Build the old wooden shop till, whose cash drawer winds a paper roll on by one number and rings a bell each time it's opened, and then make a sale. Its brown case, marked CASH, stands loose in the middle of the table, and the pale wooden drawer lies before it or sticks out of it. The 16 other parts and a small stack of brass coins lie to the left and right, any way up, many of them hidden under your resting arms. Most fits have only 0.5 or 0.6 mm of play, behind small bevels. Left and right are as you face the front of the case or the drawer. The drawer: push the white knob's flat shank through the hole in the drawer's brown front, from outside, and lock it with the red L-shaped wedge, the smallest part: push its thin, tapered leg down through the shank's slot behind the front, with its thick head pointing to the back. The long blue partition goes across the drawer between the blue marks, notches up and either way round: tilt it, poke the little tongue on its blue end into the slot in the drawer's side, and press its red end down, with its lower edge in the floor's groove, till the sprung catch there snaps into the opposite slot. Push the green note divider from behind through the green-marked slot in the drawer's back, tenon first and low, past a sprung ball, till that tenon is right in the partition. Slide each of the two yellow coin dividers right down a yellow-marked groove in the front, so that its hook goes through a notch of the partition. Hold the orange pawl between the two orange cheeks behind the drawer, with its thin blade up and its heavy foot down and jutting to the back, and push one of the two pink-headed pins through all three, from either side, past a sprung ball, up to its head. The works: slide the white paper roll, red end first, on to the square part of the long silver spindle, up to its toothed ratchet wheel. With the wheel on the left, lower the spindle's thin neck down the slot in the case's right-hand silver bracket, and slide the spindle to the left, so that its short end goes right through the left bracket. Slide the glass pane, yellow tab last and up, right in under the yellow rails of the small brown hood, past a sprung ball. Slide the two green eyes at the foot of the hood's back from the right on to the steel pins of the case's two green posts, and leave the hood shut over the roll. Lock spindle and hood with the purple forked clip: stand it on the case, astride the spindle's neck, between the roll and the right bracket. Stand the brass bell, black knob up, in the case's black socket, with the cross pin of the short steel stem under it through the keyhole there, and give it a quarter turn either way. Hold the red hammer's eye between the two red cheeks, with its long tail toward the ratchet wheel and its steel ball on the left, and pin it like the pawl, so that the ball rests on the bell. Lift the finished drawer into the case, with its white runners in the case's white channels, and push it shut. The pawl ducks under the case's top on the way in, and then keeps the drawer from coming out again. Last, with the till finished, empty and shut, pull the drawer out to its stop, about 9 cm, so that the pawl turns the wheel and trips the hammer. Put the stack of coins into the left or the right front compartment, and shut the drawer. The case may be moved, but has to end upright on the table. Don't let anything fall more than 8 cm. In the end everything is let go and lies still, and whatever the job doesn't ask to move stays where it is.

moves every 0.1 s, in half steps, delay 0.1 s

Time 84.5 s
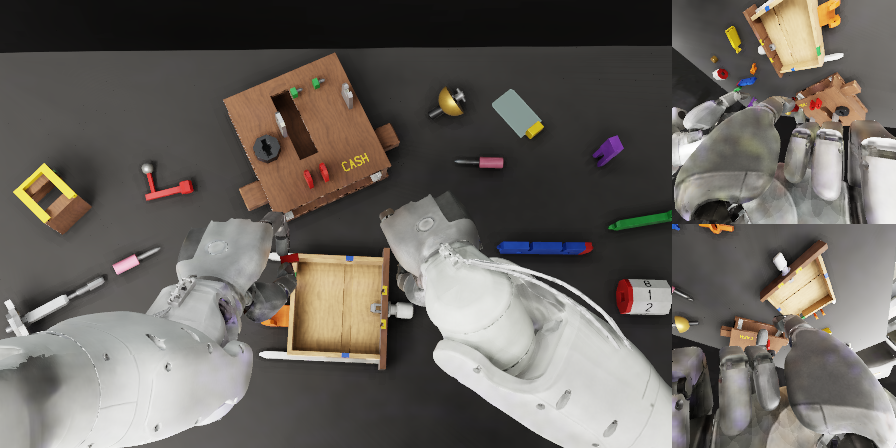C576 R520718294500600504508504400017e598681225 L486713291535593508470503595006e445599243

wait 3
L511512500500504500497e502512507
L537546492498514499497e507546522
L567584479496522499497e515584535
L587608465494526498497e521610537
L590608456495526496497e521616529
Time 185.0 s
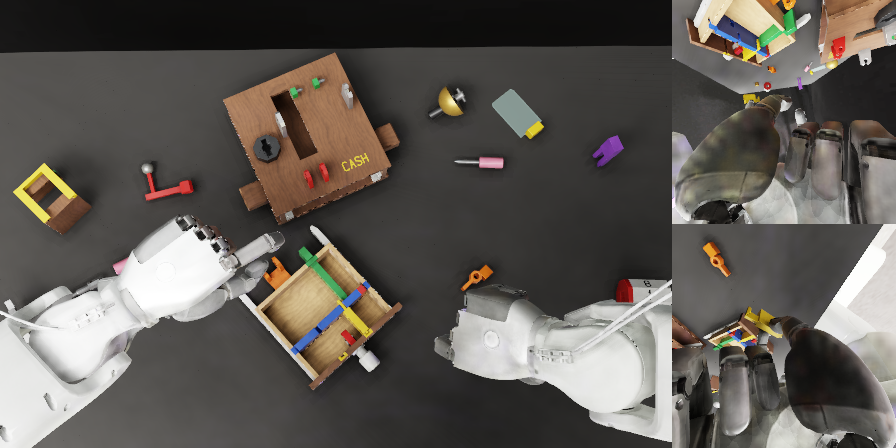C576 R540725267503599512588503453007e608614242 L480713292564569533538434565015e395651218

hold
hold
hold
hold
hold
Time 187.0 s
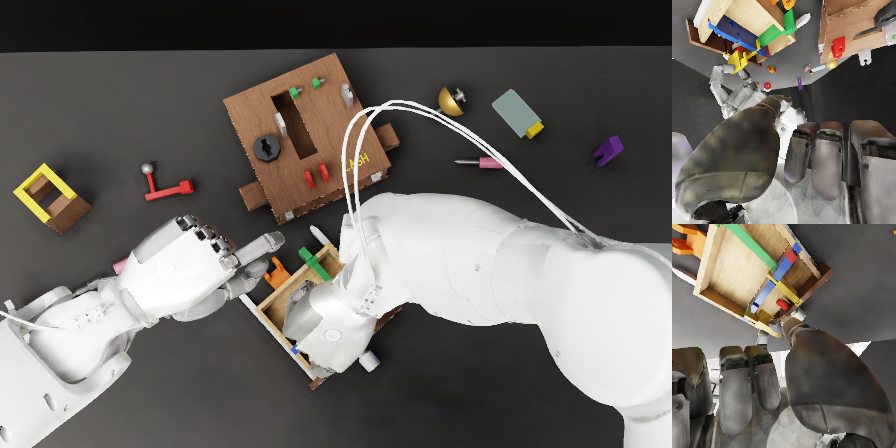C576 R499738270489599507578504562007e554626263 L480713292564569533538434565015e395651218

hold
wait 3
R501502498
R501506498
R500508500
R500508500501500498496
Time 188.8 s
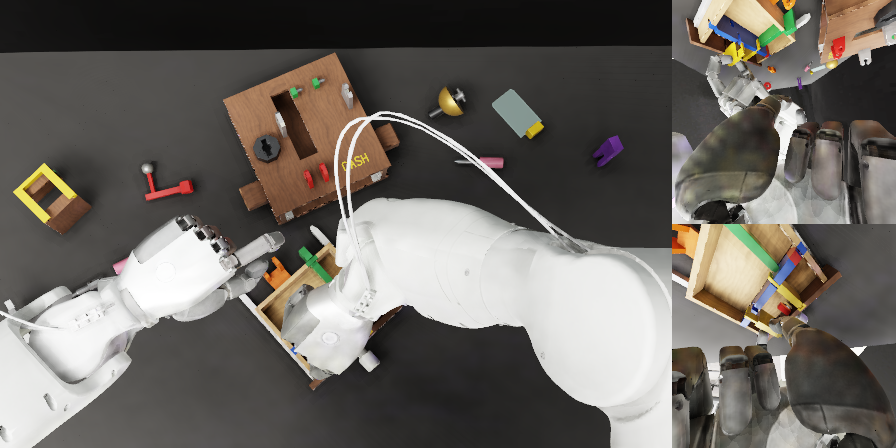C576 R499742269490599508578503563007e552630263 L480713292564569533538434565015e395651218

R500506500
R500506500
R500508500
R500508500
R500506500
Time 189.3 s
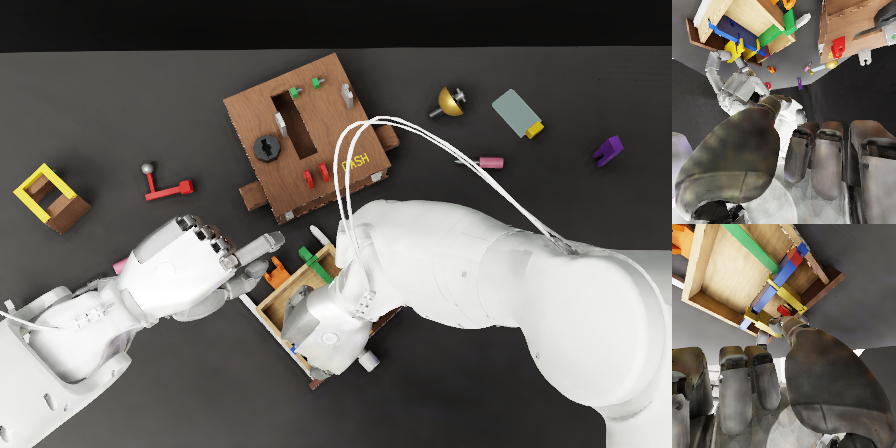C576 R499744269490599508578503563007e552631263 L480713292564569533538434565015e395651218

R500506500
R500506500
R501506498
R500506500
R500508500
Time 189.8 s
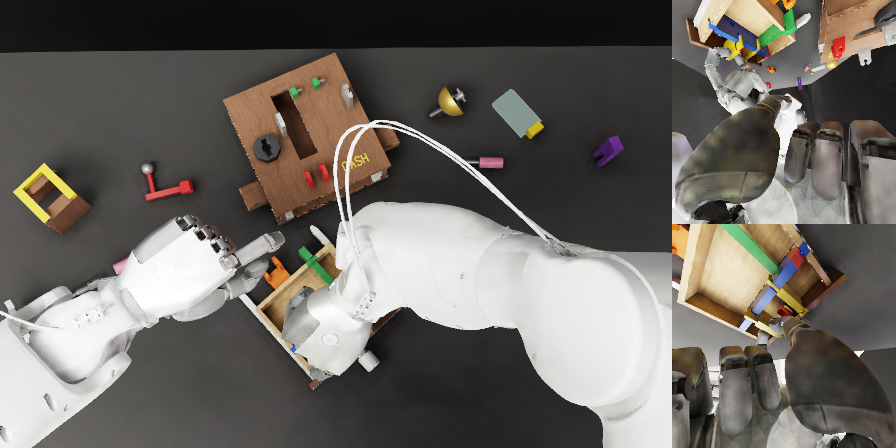C576 R499745269490599508578503563007e551633263 L480713292564569533538434565015e395651218

R501508498
R500504500
R500504500
R500506500
R500504500
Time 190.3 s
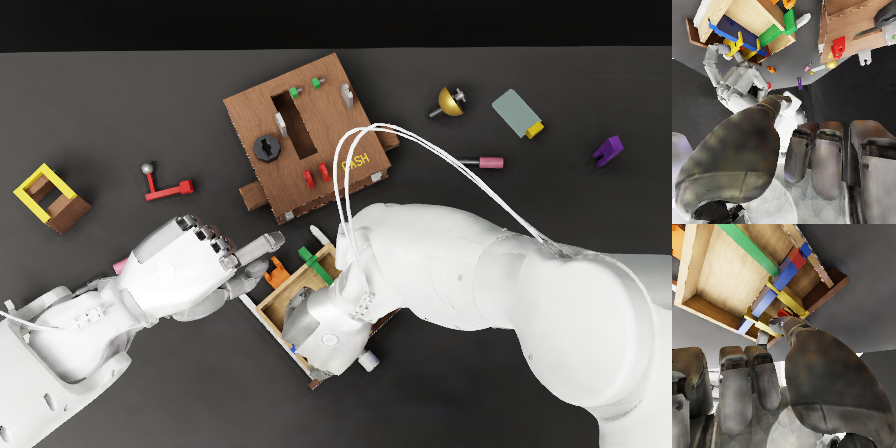C576 R499747269490599508578503563007e551634263 L480713292564569533538434565015e395651218

hold
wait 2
R500502500501500498514
R500500500501500498513
R500500500500500500506
hold
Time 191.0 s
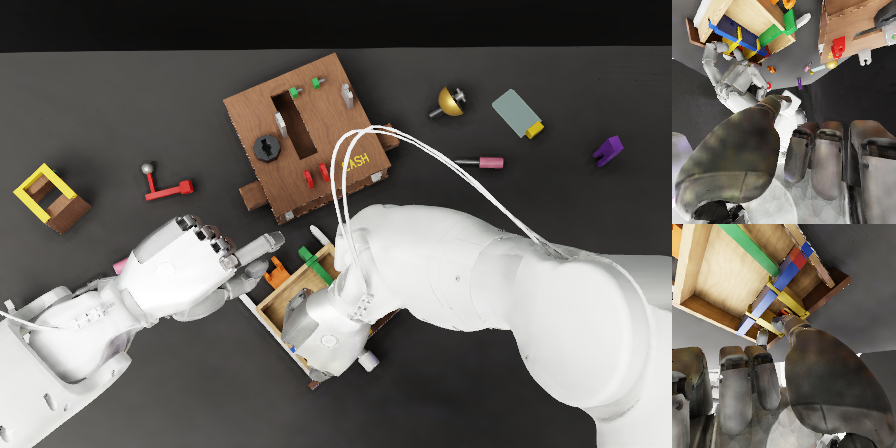C576 R499747269491599508577502563014e551634263 L480713292564569533538434565015e395651218

hold
hold
R503484499
R503466497
R503458499
R504458499
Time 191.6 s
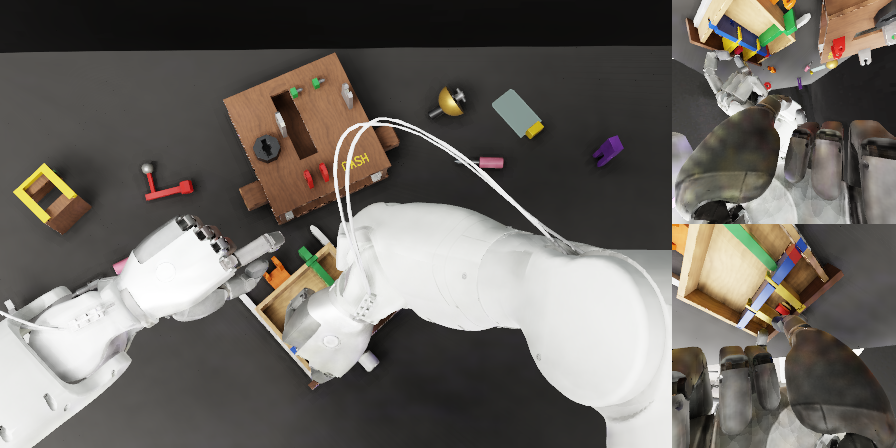C576 R499741268490599508577503563014e552630263 L480713292564569533538434565015e395651218

R504478499
R501494503
hold
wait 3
R500470500
R500440500
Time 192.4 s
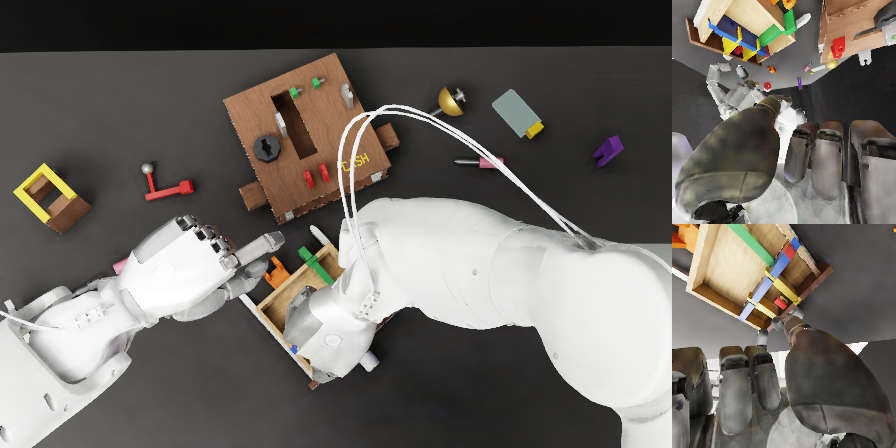C576 R500737268491599508577503563014e553625263 L480713292564569533538434565015e395651218

R499462502
R499492502
hold
hold
R504502506497512501500e510502502
R516506521491546507500e540508502
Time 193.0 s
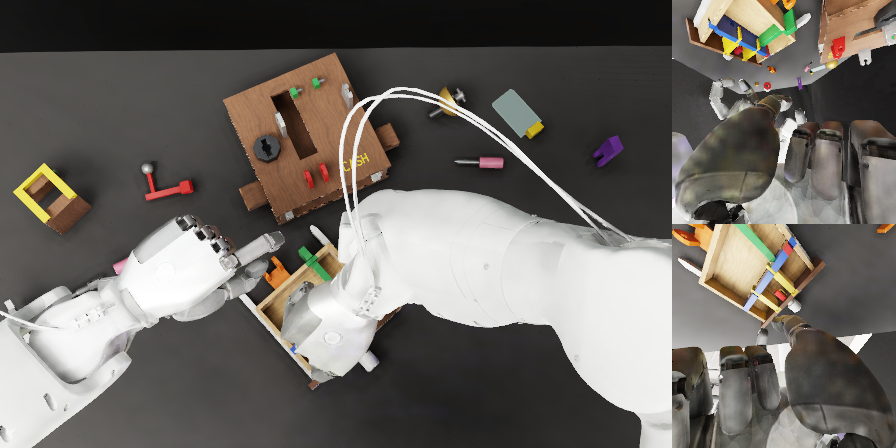C576 R500731269490599508579503562014e557620262 L480713292564569533538434565015e395651218

R538514543485584512500e576516502
R569526567483612513500e604524495
R608538579482630508500e616526484
R643548570483632500500e616526474
R661554549484618492500e606524466
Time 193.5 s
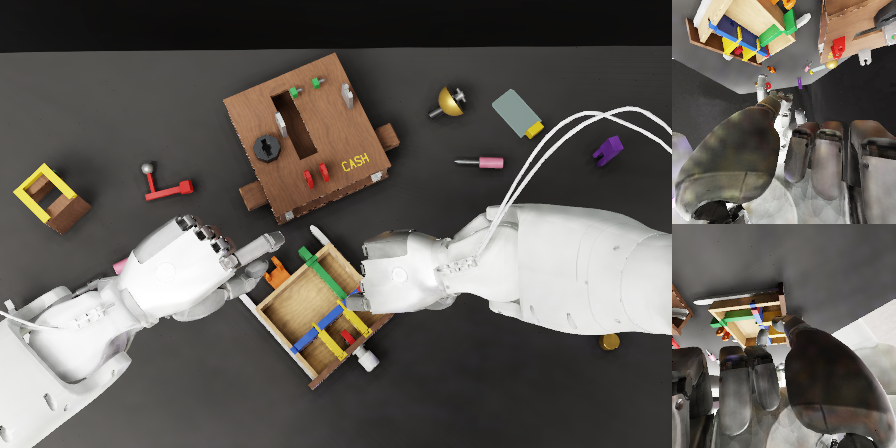C576 R523739286488599505590513458014e579625260 L480713292564569533538434565015e395651218

R645550522484592490500e582520468
R594532504490556492500e549512477
R537512498497520497500e519504490
R506500500
hold
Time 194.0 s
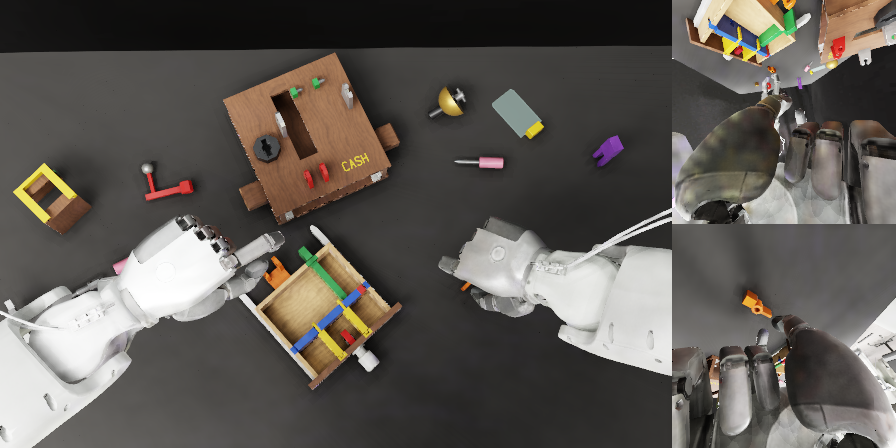C576 R543746289495600501563504422014e593629255 L480713292564569533538434565015e395651218

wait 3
R500512500
R499524502501500496500
R498520499
R498520499
R498526499
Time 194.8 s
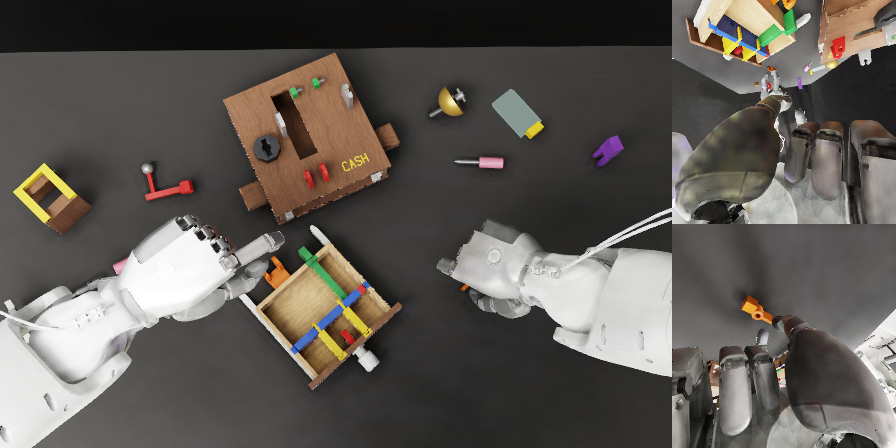C576 R544750290497600502563503422014e592631256 L480713292564569533538434565015e395651218

R498526499
R498524499
R498514499501500498484
R498504499501500498484
R500500500
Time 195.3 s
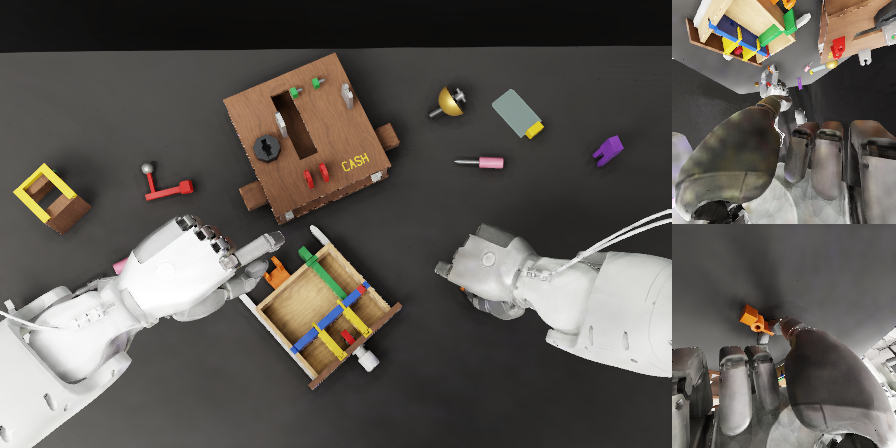C576 R543755290497600502563503422003e590635256 L480713292564569533538434565016e395651218

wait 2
R501470498
R500440500
R501420504
R501410503
R501446504
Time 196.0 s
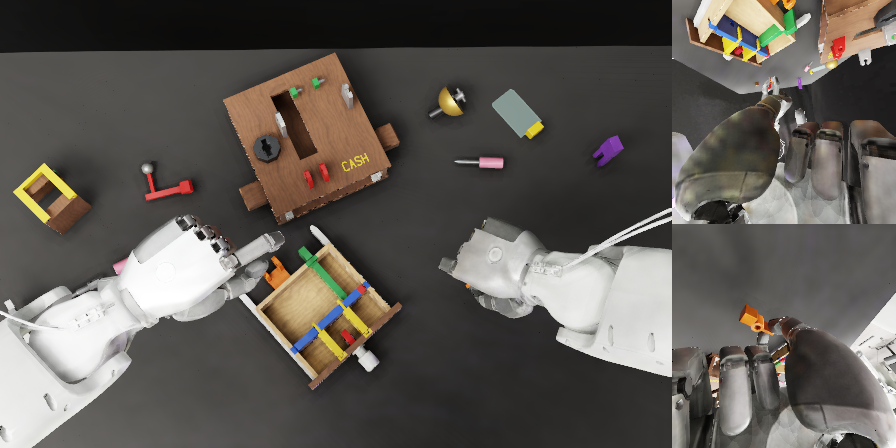C576 R543741289498600502563503422003e594625255 L480713292564569533538434565016e395651218

R501486504
hold
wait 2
R500470500
R500440500
R499460502
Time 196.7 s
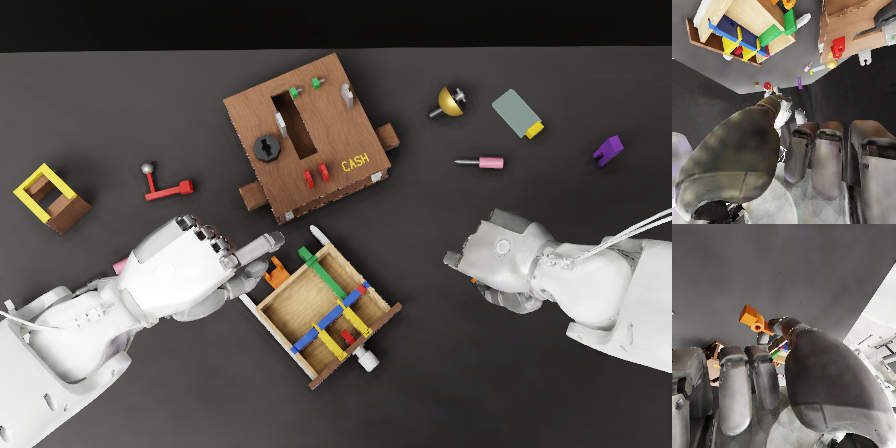C576 R543731289498600502563503422003e597618252 L480713292564569533538434565016e395651218

R499490502
hold
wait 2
R494506494500496500500e497504503
R479520475501478498500e484510514
R458536451501456498500e468520525
